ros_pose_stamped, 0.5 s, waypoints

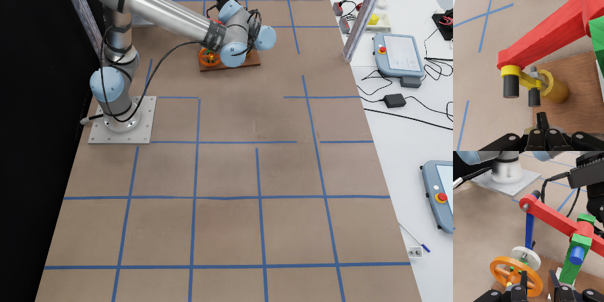R 429 -111 197, -44 69 -58, 84 54 0, 26. L 512 59 118, 49 -44 -75, -86 -12 -50, 0. Camera 426 -1138 1018, 0 51 -86, 100 -1 0
right_pose: {position: {x: 0.4291, y: -0.1107, z: 0.1969}, orientation: {x: -0.428, y: -0.778, z: -0.223, w: 0.403}}
right_gripper: {position: 0.0262}
left_pose: {position: {x: 0.5122, y: 0.0587, z: 0.1178}, orientation: {x: -0.660, y: 0.663, z: -0.351, w: 0.023}}
left_gripper: {position: 0.0000}

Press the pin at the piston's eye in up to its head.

right_pose: {position: {x: 0.4290, y: -0.1109, z: 0.1971}, orientation: {x: -0.428, y: -0.778, z: -0.223, w: 0.403}}
right_gripper: {position: 0.0258}
left_pose: {position: {x: 0.5220, y: 0.0591, z: 0.1122}, orientation: {x: -0.660, y: 0.663, z: -0.352, w: 0.024}}
